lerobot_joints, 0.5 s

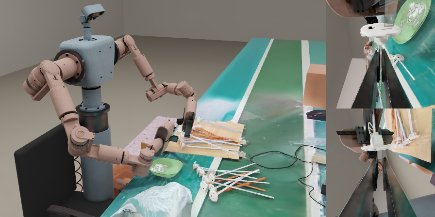R joints -48 64 30 -60 146 62 1, 469 -63 160, 0 100 -6, -30 -6 -95, 7. L joints -122 -91 135 -76 -72 42 132, 546 -67 144, 21 -94 -29, -24 24 -94, 2. Camera 978 -1621 863, -32 88 -34, 94 34 0
{"right_j1.pos": -47.7, "right_j2.pos": 64.2, "right_j3.pos": 30.4, "right_j4.pos": -59.7, "right_j5.pos": 145.6, "right_j6.pos": 62.2, "right_j7.pos": 0.7, "right_grip.pos": 9, "left_j1.pos": -122.2, "left_j2.pos": -91.3, "left_j3.pos": 135.2, "left_j4.pos": -76.1, "left_j5.pos": -72.3, "left_j6.pos": 41.9, "left_j7.pos": 131.6, "left_grip.pos": 2}

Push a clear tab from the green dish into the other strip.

{"right_j1.pos": -47.0, "right_j2.pos": 64.4, "right_j3.pos": 29.7, "right_j4.pos": -58.8, "right_j5.pos": 146.2, "right_j6.pos": 62.8, "right_j7.pos": 0.0, "right_grip.pos": 0, "left_j1.pos": -122.2, "left_j2.pos": -91.3, "left_j3.pos": 135.2, "left_j4.pos": -76.1, "left_j5.pos": -72.3, "left_j6.pos": 41.9, "left_j7.pos": 131.6, "left_grip.pos": 0}
